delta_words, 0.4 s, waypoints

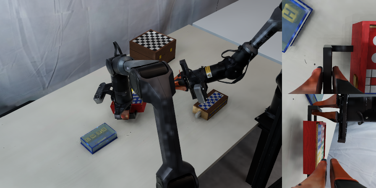R 101 716 930, -93 36 3, -36 -93 2, 0. L -58 807 875, 8 100 2, 21 -3 98, 10. Camera 870, 0 63 78, 100 0 0

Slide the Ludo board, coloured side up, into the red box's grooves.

R right 2 down 3 away 3 tipright 1 L left 42 down 11 away 54 tipaway 3 cw 14 tipleft 10 close 10
